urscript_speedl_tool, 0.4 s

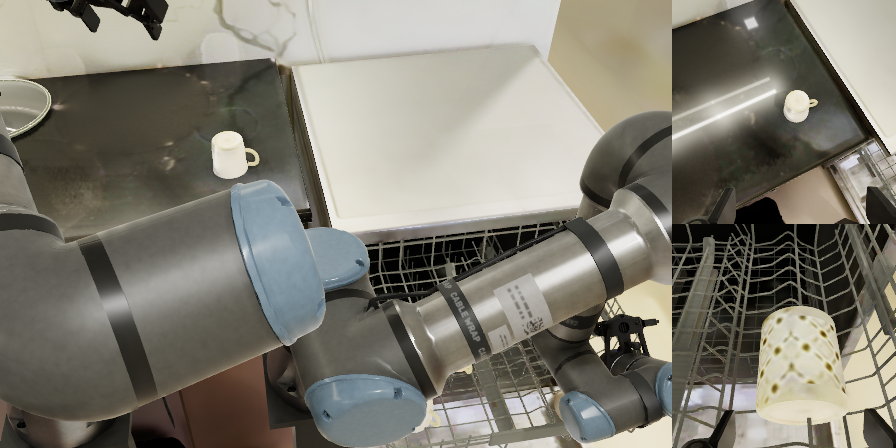R 460 1061 800, -10 71 70, 99 -2 16, 87. L -276 432 864, 14 88 46, 96 -1 -28, 88. Camera 805, 0 67 74, 100 0 0

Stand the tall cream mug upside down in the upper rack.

speedl(in_tool([0.000, -0.003, 0.000, 0.00, -0.01, 0.00]), a=5) # right
rq_move(1) # right
speedl(in_tool([0.000, 0.000, 0.000, 0.00, 0.00, 0.00]), a=5) # left
rq_move(0) # left
